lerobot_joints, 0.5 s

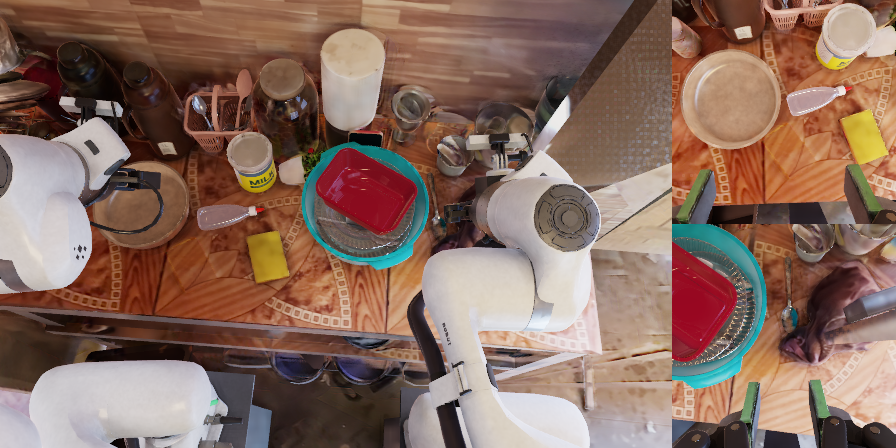R joints 2 -61 3 -163 4 127 -5, 347 -247 369, 43 4 -90, 16 -99 3, 39. L joints 6 -62 6 -161 1 125 11, 345 342 387, 44 1 -90, 1 -100 0, 91. Camera -15 -36 1150, 37 2 -93, 8 -100 1
{"right_j1.pos": 2.0, "right_j2.pos": -61.3, "right_j3.pos": 3.0, "right_j4.pos": -162.9, "right_j5.pos": 3.7, "right_j6.pos": 126.7, "right_j7.pos": -5.0, "right_grip.pos": 43, "left_j1.pos": 5.9, "left_j2.pos": -61.5, "left_j3.pos": 5.9, "left_j4.pos": -160.6, "left_j5.pos": 1.5, "left_j6.pos": 125.4, "left_j7.pos": 11.1, "left_grip.pos": 100}

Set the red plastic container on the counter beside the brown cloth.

{"right_j1.pos": 10.7, "right_j2.pos": -35.5, "right_j3.pos": -0.5, "right_j4.pos": -149.2, "right_j5.pos": 4.4, "right_j6.pos": 126.9, "right_j7.pos": -21.9, "right_grip.pos": 45, "left_j1.pos": 5.9, "left_j2.pos": -61.5, "left_j3.pos": 5.9, "left_j4.pos": -160.6, "left_j5.pos": 1.5, "left_j6.pos": 125.4, "left_j7.pos": 11.1, "left_grip.pos": 100}
